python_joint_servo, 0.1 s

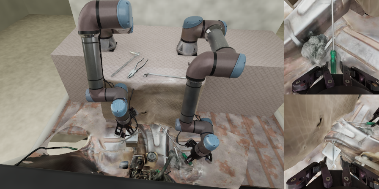R joints 98 -27 97 -148 -83 59, 533 -62 203, -21 8 -97, 76 64 -11, 49. L joints 87 -1 77 -162 -102 -44, 611 346 19, -7 -20 -98, -67 73 -10, 45. Camera 1117 82 1113, -71 -7 -70, -10 100 0
right.servo_j([1.711, -0.477, 1.686, -2.580, -1.454, 1.025])
right.gripper.move(0.049)
left.servo_j([1.521, -0.024, 1.341, -2.820, -1.782, -0.768])
left.gripper.move(0.045)

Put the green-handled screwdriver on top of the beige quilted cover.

right.gripper.move(0.050)
left.servo_j([1.520, -0.022, 1.340, -2.821, -1.782, -0.769])
left.gripper.move(0.041)
